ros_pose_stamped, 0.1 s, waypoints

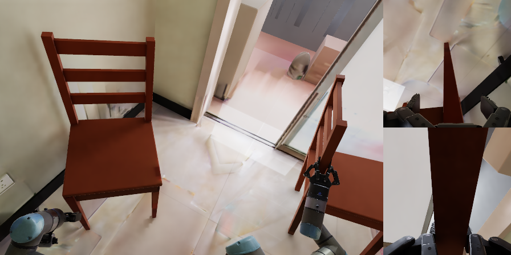R 514 -724 710, 83 -29 48, 45 85 -27, 37. L 379 353 409, 47 -2 -88, 1 100 -2, 87. Camera -10 8 1447, 66 -15 -74, -5 -99 16
right_pose: {position: {x: 0.5135, y: -0.7245, z: 0.7104}, orientation: {x: 0.005, y: 0.509, z: -0.275, w: 0.816}}
right_gripper: {position: 0.0367}
left_pose: {position: {x: 0.3786, y: 0.3535, z: 0.4092}, orientation: {x: 0.003, y: 0.970, z: -0.011, w: 0.244}}
left_gripper: {position: 0.0875}

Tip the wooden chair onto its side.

right_pose: {position: {x: 0.5239, y: -0.7051, z: 0.7031}, orientation: {x: 0.007, y: 0.509, z: -0.270, w: 0.817}}
right_gripper: {position: 0.0000}
left_gripper: {position: 0.0876}
